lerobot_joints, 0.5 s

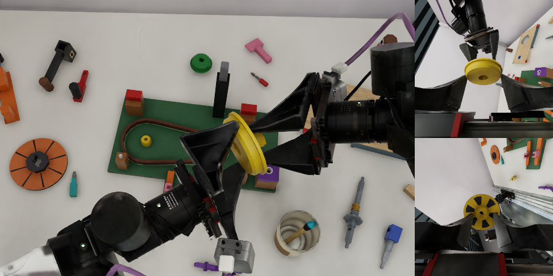R joints 16 77 83 -53 -51 70, 247 -80 334, 20 87 -45, -44 -34 -83, 54. L joints -62 69 44 31 0 74, 231 -44 329, 48 -87 11, -21 -24 -95, 88. Camera -12 22 863, 44 -4 -90, -1 -100 4
{"right_j1.pos": 15.8, "right_j2.pos": 77.1, "right_j3.pos": 83.0, "right_j4.pos": -53.0, "right_j5.pos": -50.9, "right_j6.pos": 69.8, "right_grip.pos": 59, "left_j1.pos": -61.8, "left_j2.pos": 69.1, "left_j3.pos": 44.1, "left_j4.pos": 31.4, "left_j5.pos": -0.1, "left_j6.pos": 73.5, "left_grip.pos": 96}

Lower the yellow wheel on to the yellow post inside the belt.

{"right_j1.pos": 16.1, "right_j2.pos": 76.9, "right_j3.pos": 82.9, "right_j4.pos": -51.6, "right_j5.pos": -49.9, "right_j6.pos": 70.0, "right_grip.pos": 57, "left_j1.pos": -61.8, "left_j2.pos": 69.1, "left_j3.pos": 44.1, "left_j4.pos": 31.4, "left_j5.pos": 0.0, "left_j6.pos": 73.5, "left_grip.pos": 51}
